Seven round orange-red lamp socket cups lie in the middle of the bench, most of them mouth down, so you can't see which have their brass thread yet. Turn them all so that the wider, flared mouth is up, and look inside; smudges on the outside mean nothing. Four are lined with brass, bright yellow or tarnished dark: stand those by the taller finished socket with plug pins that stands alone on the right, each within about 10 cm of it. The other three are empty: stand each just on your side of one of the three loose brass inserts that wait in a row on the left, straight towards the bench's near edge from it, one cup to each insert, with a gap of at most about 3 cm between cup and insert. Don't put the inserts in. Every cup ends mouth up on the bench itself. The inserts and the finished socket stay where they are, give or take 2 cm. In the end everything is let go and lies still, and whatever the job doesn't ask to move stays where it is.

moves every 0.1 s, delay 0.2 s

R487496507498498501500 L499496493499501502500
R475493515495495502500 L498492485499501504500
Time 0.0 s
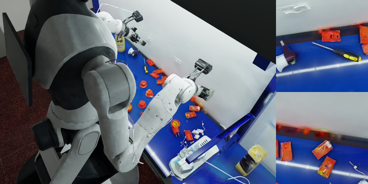C548 R573688429557557559571502429121e484682341 L501688523570563534546497411120e381668487

R479491515497496501500 L500491488
R479491515497495502500 L500491489499501502500
R473491516495494503500 L498492488498501504500
R478490515496495502500 L500491489499502503500
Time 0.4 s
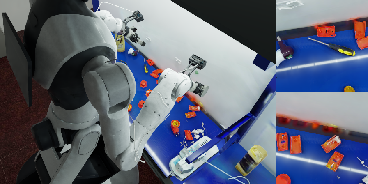C548 R564686433552563558575500433121e486682343 L500686518567567532545497411120e383668488

R478490516495494502500e520498506 L501492489499502504500
R475491517493493503500e526497508 L499492488499502506500
R474489517493491503500 L500490487499502505500e512491521
R477489516493491503500 L500490488499502505500e511488524
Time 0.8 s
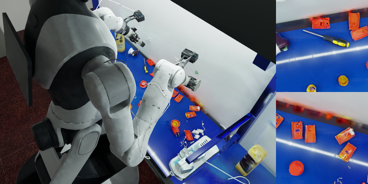C548 R555684438545569556579498439121e493681345 L499683513563572529544498410120e386667491

R481490513493491503500e598446469 L499492490499503506500
R489493506489491499500 L500491490498502506500
R489493508491491500500 L500492491498502506500e514485524
R489493508491491502500 L501492491498502505500e513481527
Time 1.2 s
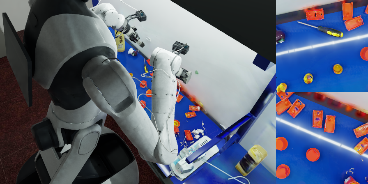C548 R544681444533577554586499449121e518669341 L499681508558578525541499409120e390663498

R491494507492492503500e539456510 L500494495499502506500
R494494506492493501500 L500495494499502506500
R495494506492493501500 L500495496499502506500e510464533
R492495506492492503500e521468515 L499495498500502507500e511464530
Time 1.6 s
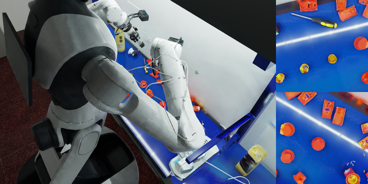C548 R538680447523585548592497460121e536653344 L499678504552583520539498408120e395657507

R497496504495495502500 L500496502501501504500
R500497503496495501500 L500497500500501503500
R496499503494494502500 L499498498499501504500e508480513
R496498503495496502500e510479509 L500497499499501504500e507479513
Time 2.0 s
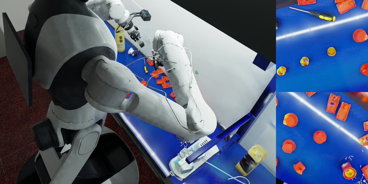C548 R536678448516590541595497469121e543642349 L499677502546587517537499407120e399646517

R497497503495495502500 L501496501500501504500
R497497503493493503500 L500497499499501505500
R496498503493493503500e508478513 L500497498499501505500
R497497503494494502500 L500497499499501505500
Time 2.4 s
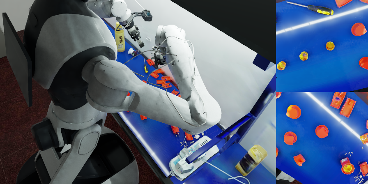C548 R533678449507594534598500479121e546636353 L498676500540591514535499406120e402639521

R499498502497497501500 L500498500500501503500
L500499503
L499500502
hold
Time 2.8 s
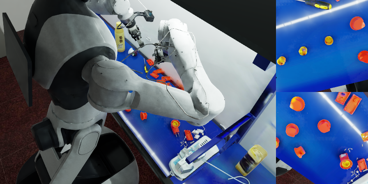C548 R532677450504596529599501484121e547631356 L498676500536592512533500406120e405635523

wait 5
R493508492498494498500
R486515484497488497500
R481521479497485496500
R480523478497485496500e501491484
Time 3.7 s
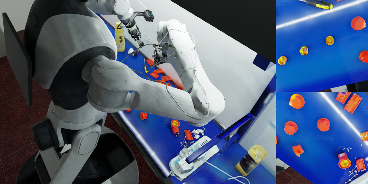C548 R529680447504596527600498492121e548631355 L498676500536592513534500406120e405634523

R481521479497487497500e502486487
R483519479497487496490
R481520479497485496490
R484517483497488497493
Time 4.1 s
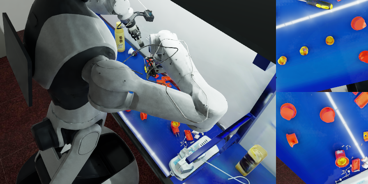C548 R522688439504597525599493512118e548629350 L498676500536592513533500406120e405634523

R483519482496487497491e502489496
R482521480496483496492e503486498
R489514485497488497494
R490512488498489497492
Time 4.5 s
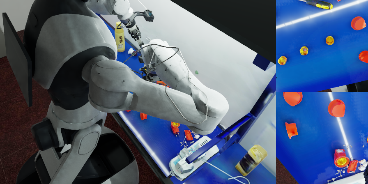C548 R514696431504598520594489534105e548628348 L498676500536592513533500406120e405634523

R488515486498484496493
R484519483496481496488e502492506
R484519484495481496492e503489510
R488515487496480494488
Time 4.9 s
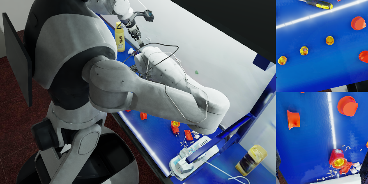C548 R511701426505598518586486549097e548626349 L498676500536592513533500406120e405634523

R489514488496480495492
R489513489496480496488
R490513491496480495492e503492517
R491512492496481495488e503489521
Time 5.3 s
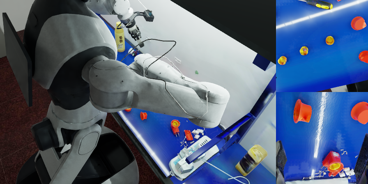C548 R506708420508599513565484575082e549623354 L498676500536592513533500406120e405634523

R493510492496480495492
R494509494496480495488
R493509495496480495492
R494509495496481495491
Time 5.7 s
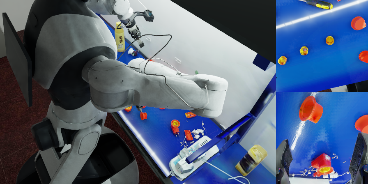C548 R503712417512599511544485589071e549621360 L498676500536592513533500406120e405634523

R496509495496481495495e499489524
R497508497496480495500e499486526
R499506498496480495500
R499506498496481495500
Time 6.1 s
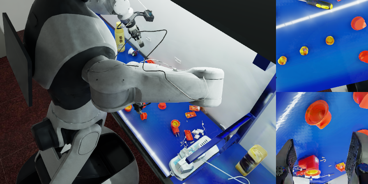C548 R501716414516598509512489599061e549619368 L498676500536592513533500406120e405634523

R498506498496481495500
R498506499496480495500
R498506499496480495500e494491524
R499505500496483496500e494490523
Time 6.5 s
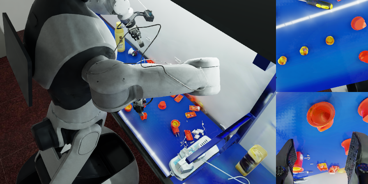C548 R501718414521597508488494599061e548617375 L498676500536592513533500406120e405634523

R500504500496484496500
R500503501498491498500
hold
hold
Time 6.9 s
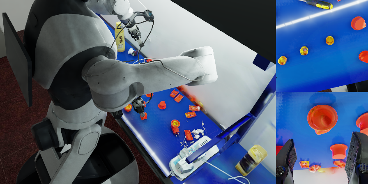C548 R501720413524597508465501594061e546614383 L498676500536592513533500406120e404634523

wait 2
R501511500 L489508506500502500500
R502523499 L478516512500504500500
R500519497 L482513510
R498516497500501500500 L481513509499502500492e472483501
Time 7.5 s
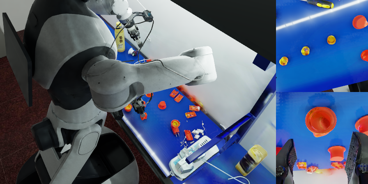C548 R502725414525596509464500593061e545616383 L494678502537592512530500405120e399633523

R499518499 L477516511499505499492e464477500
R500514498 L479514512501503501495
R499510498500501501494 L481513509500503501490
R498510500500501501494 L481514510500506499490
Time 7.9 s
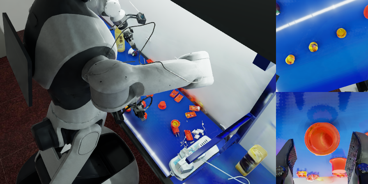C548 R502731413525596509464501593061e544621384 L486684506537592510526500403113e387627523

R499507499499501500463 L477517513500506500484
R499503499500500500466 L477516511500506501490
R499493499500500500477 L480513510500506500485
R499486499500500500487 L482512510500505500490
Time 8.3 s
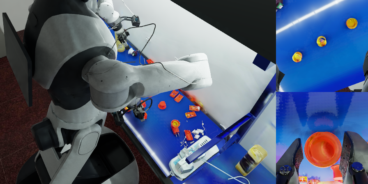C548 R502733413525596509465500594036e544622384 L479689510539592506516499401095e378620521

R500478501501500500487 L484512509500505500484
R500474502501500500487 L486511507500506500489
R500474502 L487510506500506501484
R501478502 L489508506500505501490
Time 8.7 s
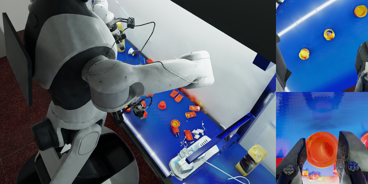C548 R501726412525597508465501594036e545619383 L473693512541591502507499400077e372613519

R501485502 L493505505500503500494
R501492502 L493505505500504500492
R500497501 L493506504500505500493
L495505504
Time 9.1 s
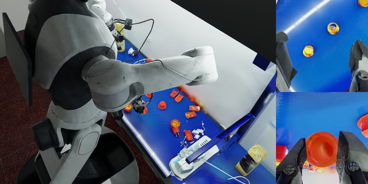C548 R501720413525596509464500593036e546614382 L470694514540592499501499400066e370610518

L495504503500503500500
Re499494504 L495504503500505499500
Re498494505 L495504504500504500500
L495504503500504500500
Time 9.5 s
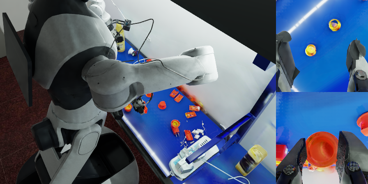C548 R501720413525596509465500594036e546613383 L468696515541591497493499400061e369608518

L495504503500505500500
L494504504500505500500
L495504504500505499500
L497503502
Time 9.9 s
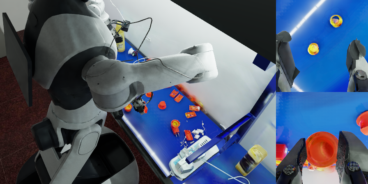C548 R502720413525596509465500594036e545612383 L466697516541591494486499401061e368607517

L498502501
hold
hold
R498498506502505503490
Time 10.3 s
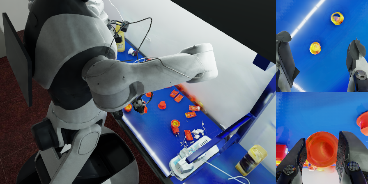C548 R501720413525596509465500594036e546612383 L465698516541591493483499401061e368606517

R495496513504510506490
R494495522506514508490
R492496525507515509490
R491497528508516509490
R490497529507516509490
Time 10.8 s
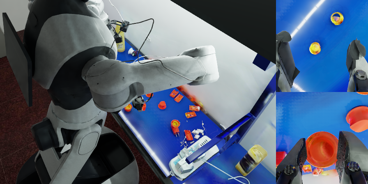C548 R498718420516598512482491598036e546613381 L465698516541591492483499401061e368606517

R489498530507516509490
R489498531508516509490
R489498530507516510490
R489498530507516510490e499521496
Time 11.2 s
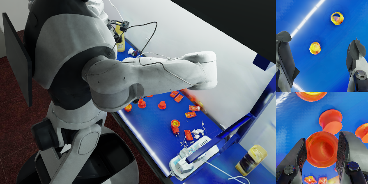C548 R494717430508598518503481598036e546617380 L465698516541591492483499401061e368606517

R490499531507516509490e498523497
R489500529507516509490
R489499530507516509490
R488499530507515510490
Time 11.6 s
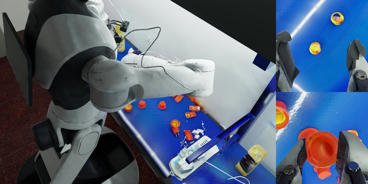C548 R489716442500596527528474592036e546624379 L465698516541591492483499401061e368606517

R488500530507515510490
R489501529506516510490
R488501529506515510490
R488501530507515509490e489527502
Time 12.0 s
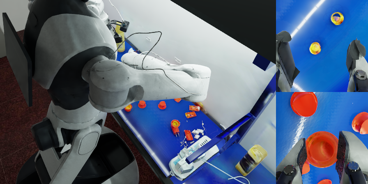C548 R485716454495593537551471581036e544632380 L465698516541591493483499401061e368606517

R488501529507516509490e488529502
R488502528507516510490
R488503529507515510490
R489504529507515509490
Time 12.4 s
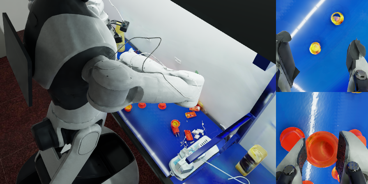C548 R480716468492587549574472562036e539642382 L465698516541591493483499401061e368606517

R489506528507516509490
R489507526506515510490
R490509522506515510490
R492509519506516510490
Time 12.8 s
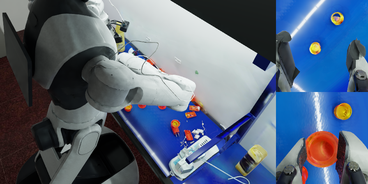C548 R476717478493581558587477544036e534650384 L465698516541591493483499401061e368606517

R494511513506516509490
R495512511507515509490e478529489
R496513506507515510490e478529484
R498514503506516510490
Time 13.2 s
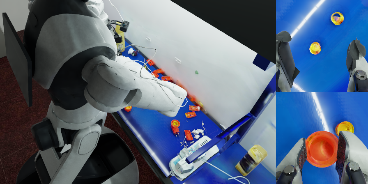C548 R473721486497573568597487519036e525660383 L465698516541591493483499401061e368606517

R500513500505515509490
R500511499504513508490
R500510498502507505490
R501510498e489510491
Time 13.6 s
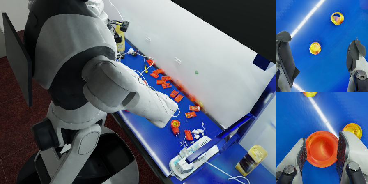C548 R473724488501568574600498500036e519668378 L465698516541591493483499401061e368606517

R502508499e491508493
R502508498
R502506498499501500521
R502504499500500499521
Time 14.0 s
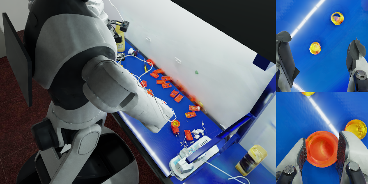C548 R472727487502567574600501497036e515672375 L465698516541591493483499401061e368606517

R502495500500500499520
R501488499500500500507
R501474500e503498499
R503466500e504498500
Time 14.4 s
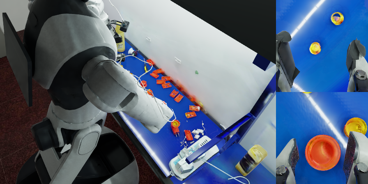C548 R472725487502567574600501497058e515671375 L465698516541591493483499401061e368606517

R502463501
R502466501
R503480501
R503492502e498502499
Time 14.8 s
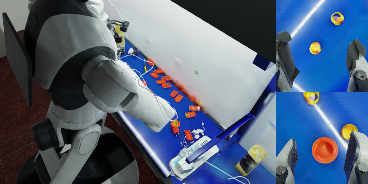C548 R472714487502567574600501496058e517670375 L465698516541591493483499401061e368606517

R502500500e496504498
hold
hold
hold
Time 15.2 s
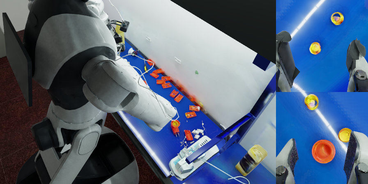C548 R473710487502566575600501497058e518670375 L465698516541591493483499401061e368606517

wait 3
R504501486497499500500
R507501473495497499500
R509500468494496499500
R507501468493496499500e510497477
R506501472493495499500e507498480
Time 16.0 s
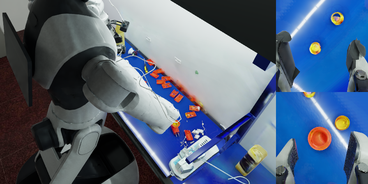C548 R475711480501570571600500499058e521669372 L465698516541591493483499401061e368606517

R505501475493496500500
R506502478493496500500
R506502480494496499500
R506502483494496499500
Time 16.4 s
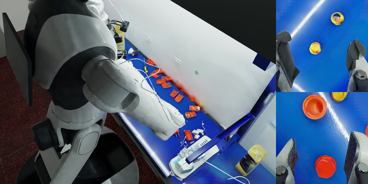C548 R477712468497578562600499506058e525667365 L465698516541591493483499401061e368606517

R504503484493495499500
R504504487493495499500
R504504488493496499500
R503504490493496499500
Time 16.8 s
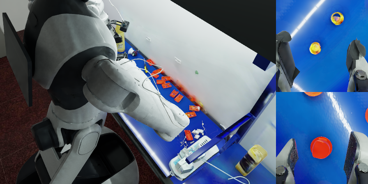C548 R479714461494584554599499513058e528664363 L465698516541591493483499401061e368606517

R503505491493495499500
R502503496496497500500
R502503498496498500500
R501504497495497499500
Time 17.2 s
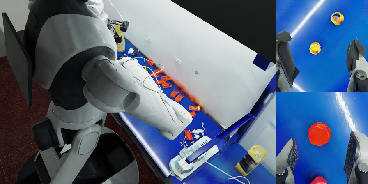C548 R480716457492588546598499518058e530662364 L465698516541591493483499401061e368606517

R501502499496497499500
R500503499496497500500e507491511
R500505498494496500500e508489514
R502505499494496498500
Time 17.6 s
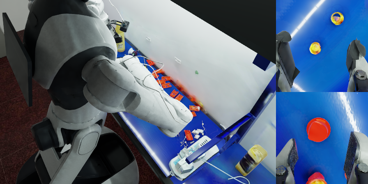C548 R480717456491591540598500522058e531661366 L465698516541591493483499401061e368606517

R501505500494496498500
R499503500497497500500
hold
Re503496502
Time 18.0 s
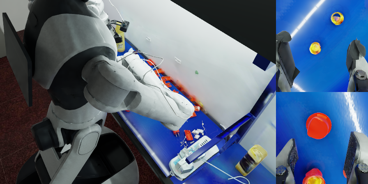C548 R480719455491594533596500527058e532658370 L465698516541591493483499401061e368606517

Re503496503
hold
hold
hold
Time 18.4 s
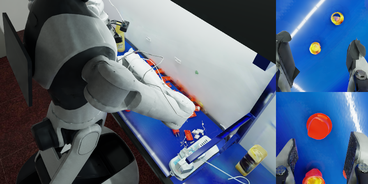C548 R480719455490594533596501527058e532658371 L465698516541591493483499401061e368606517

R497512501
R494524501
R493528499
R494525499
R497518500500500500495
